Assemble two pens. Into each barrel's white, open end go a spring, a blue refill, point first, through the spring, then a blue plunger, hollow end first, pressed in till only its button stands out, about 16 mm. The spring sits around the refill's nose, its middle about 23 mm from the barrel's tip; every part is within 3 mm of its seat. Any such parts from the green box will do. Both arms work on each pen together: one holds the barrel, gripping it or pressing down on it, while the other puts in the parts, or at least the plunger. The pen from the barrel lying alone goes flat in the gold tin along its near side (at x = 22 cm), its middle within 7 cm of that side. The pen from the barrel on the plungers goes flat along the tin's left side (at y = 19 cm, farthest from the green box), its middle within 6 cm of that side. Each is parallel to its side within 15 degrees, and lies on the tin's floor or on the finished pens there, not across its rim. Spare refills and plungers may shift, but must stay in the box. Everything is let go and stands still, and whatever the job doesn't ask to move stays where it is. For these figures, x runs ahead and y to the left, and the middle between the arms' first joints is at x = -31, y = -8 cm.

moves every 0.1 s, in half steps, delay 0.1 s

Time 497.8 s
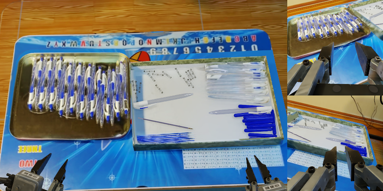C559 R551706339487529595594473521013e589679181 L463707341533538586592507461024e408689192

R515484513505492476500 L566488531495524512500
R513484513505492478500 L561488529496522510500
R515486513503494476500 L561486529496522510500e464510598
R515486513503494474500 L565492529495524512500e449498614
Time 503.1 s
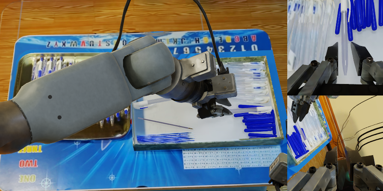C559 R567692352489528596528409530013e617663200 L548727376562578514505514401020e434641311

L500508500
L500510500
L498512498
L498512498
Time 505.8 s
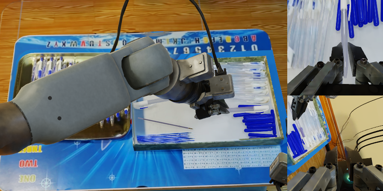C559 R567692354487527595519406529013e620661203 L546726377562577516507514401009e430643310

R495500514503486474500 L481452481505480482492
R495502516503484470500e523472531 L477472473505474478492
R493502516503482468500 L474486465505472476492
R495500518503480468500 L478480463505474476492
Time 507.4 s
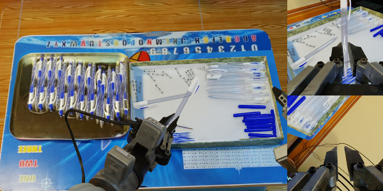C559 R563691368468538587427432503013e632643226 L515713364550530581585500448009e394675272

R499498520505482468500 L465484480505470478492e510546448
R495498520505482470500 L465486480505470476492e516546447
R497498520505482468500 L467486480505470476492
R495500518503482468500 L465486482505470476492
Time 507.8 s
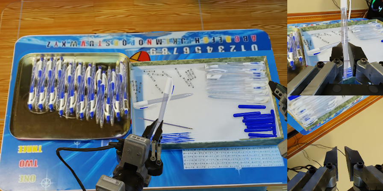C559 R562691371466543584413452490013e631644231 L507710361534520592594489468009e397683263

R497496520505484470500 L465484482505468476492
R497496520505482470500 L465486482505468478492
R495498518505482468500 L467488482507470478492
R493496520505482468500 L463490484507470478492
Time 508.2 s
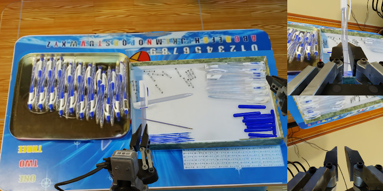C559 R562691375467549581406474477013e630646236 L499707357515511598596475488009e402689256

R489498519503482470500 L465494486503472480492
R491498518503482470500 L471492489503476482492e538532458
R469512521497480472500 L478490493503482486492e534530456
R447524524489480472500 L478498493501484488492
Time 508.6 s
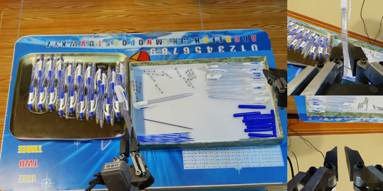C559 R560691379468555577406493466013e628648242 L493706354501507600594465502009e407694250

R433528525483486481500e468520588 L486496499502490492492
R433526523481492489500e470504587
R437530519481492489500 L500496502e513510479
R435532519481492489500 L502496502e515512475
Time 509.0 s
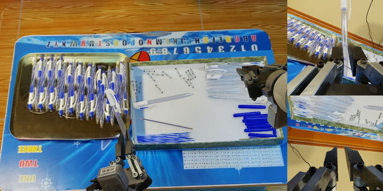C559 R545698383469569565410500457013e622650261 L491705354496506600592462506009e410697246

R441532521481494489500
R441532521481494487500 L500496504
R443534519481492487500e458420596
R443532521481492487500
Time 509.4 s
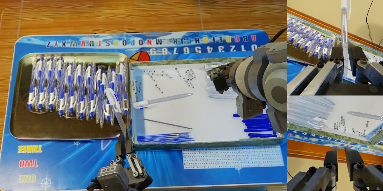C559 R531705386471579553412500452013e614639280 L491705354495506600592461507009e411698243

R449532522481494487500 Le511508477
R447536520481494487500 Le511508477
R451536522481494487500
R455534520483496489500
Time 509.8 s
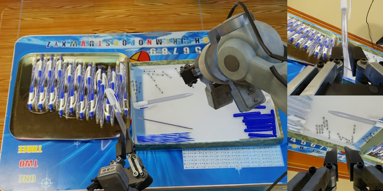C559 R520711389474587542415500448013e603627295 L491706354495507600592460507009e412698241

R477522519490498492500
R487524513492498494500e451466530
R488528509492500494500e453472526
R482524507494498494500
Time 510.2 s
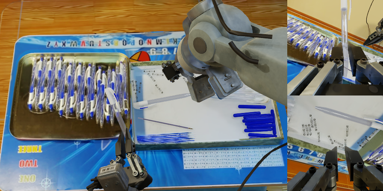C559 R513717391478592533416500446013e590618305 L491705354495506600592461507009e412699241

R488520509496498496500 Le507504486
R490518506496500498500 Le507504486
R492518502496500498500e465470516
R492516498496500498500e463462514
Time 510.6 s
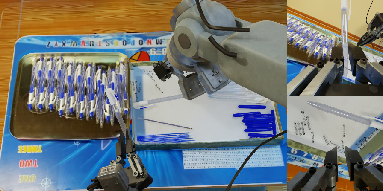C559 R510720392479593531417500445013e584617308 L491705354495506600592461507009e413699239

R498510506498498496500
R496512504496500498500
R494512502496500498500
R496510500e474478507
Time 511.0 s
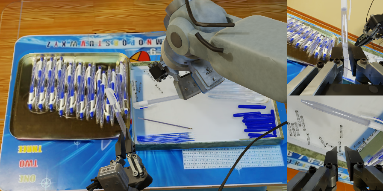C559 R509721393481594529417500444013e578612310 L491705354495506600592461507009e413699239

R500506498e482476505
R506500502
hold
hold
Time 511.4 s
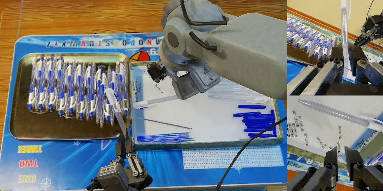C559 R509722393481594528417500444013e575610311 L491705354495506600592461507009e413699239

hold
R502508498
R502512496
R502520494e484488503
R504522494e480482505
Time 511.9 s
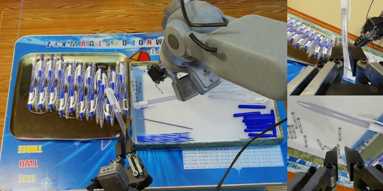C559 R509725393480594528417499445013e574610311 L491705354495506600592461507009e413699239

R506520496
R504512498
R498512498
R498514498e482490505
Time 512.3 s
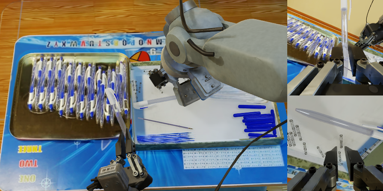C559 R509727392481594528417500444013e572608312 L491705354495506600592461507009e413699239

R500510498e480486505
R504506502
R500506502
R498508500
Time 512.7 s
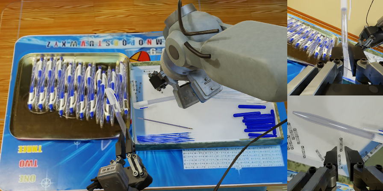C559 R509729392481594528417500444013e570607312 L491705354495506600592461507009e413699239

R500508498
R500504500e488492503
Re488492503
hold
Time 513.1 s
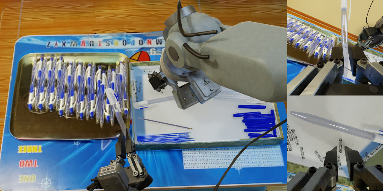C559 R509730392481594528417500444013e569607312 L491705354495506600592461507009e413699239

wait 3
R500504498
R502506498
R502504498
R502504496
R502504496498502500487
R502504498500502500487
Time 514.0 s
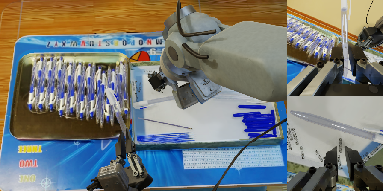C559 R509730392481594528417500444010e569607312 L491705354495506600592461507009e413699239

R500504498500500500494
R500502496
hold
hold
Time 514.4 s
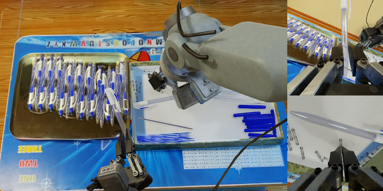C559 R509730392481594529417500445003e569606312 L491705354495506600592461507009e413699239

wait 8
R502488498
R504476496
R500446498502500504498
R496418502506500508497
R476416495513498519497
